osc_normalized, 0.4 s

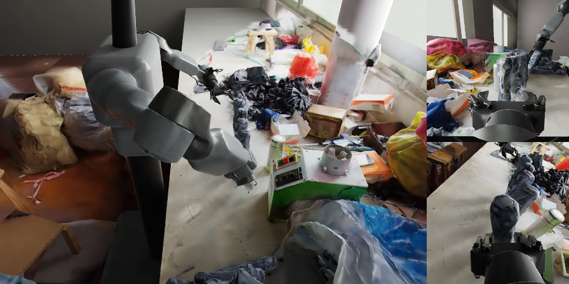R 378 -85 158, 13 74 -65, 91 16 37, 50. L 372 397 178, 40 -90 -16, -91 -41 0, 83. Camera 227 -899 864, 5 81 -59, 100 -5 1

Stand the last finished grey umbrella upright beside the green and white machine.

[0.065, 0.028, -0.013, 0.045, 0.260, -0.183, 0.85, 0.000, 0.000, 0.000, 0.000, 0.000, 0.000, -0.87]
